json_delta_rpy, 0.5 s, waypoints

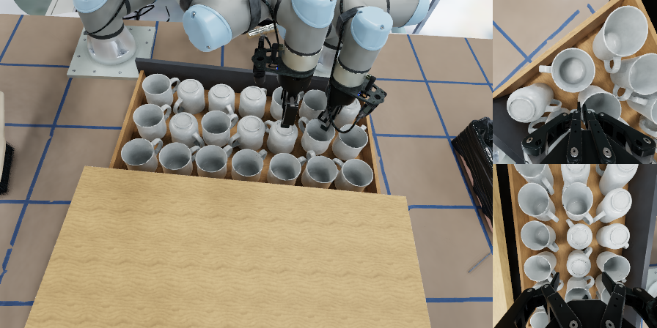R 369 162 165, 0 0 -100, -100 9 0, 87. L 354 291 96, 6 -2 -100, 75 -66 6, 7. Camera 878 14 795, -49 7 -87, 2 100 7

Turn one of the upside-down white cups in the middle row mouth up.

{"right": {"position": {"x": 0.0, "y": 2.0, "z": -6.0}, "rotation": {"roll": -0.2, "pitch": 0.1, "yaw": 0.0}, "grip": 1.00}, "left": {"position": {"x": 0.0, "y": 0.0, "z": -6.0}, "rotation": {"roll": 0.0, "pitch": -0.1, "yaw": 0.0}, "grip": 0.00}}
